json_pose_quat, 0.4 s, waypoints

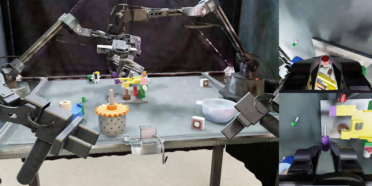R 24 77 131, -1 11 -99, 3 -99 -11, 14. L 130 46 55, -55 35 -76, 2 -90 -44, 13. Camera -1022 106 369, 95 -11 -30, -12 -99 0
{"right": {"position": [0.024, 0.077, 0.131], "rotation": [0.057, -0.998, -0.017, 0.004], "gripper": 0.014}, "left": {"position": [0.130, 0.046, 0.055], "rotation": [0.211, -0.935, -0.073, 0.276], "gripper": 0.013}}

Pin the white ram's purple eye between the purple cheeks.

{"right": {"gripper": 0.000}, "left": {"position": [0.129, 0.047, 0.059], "rotation": [0.173, -0.943, -0.076, 0.275], "gripper": 0.000}}
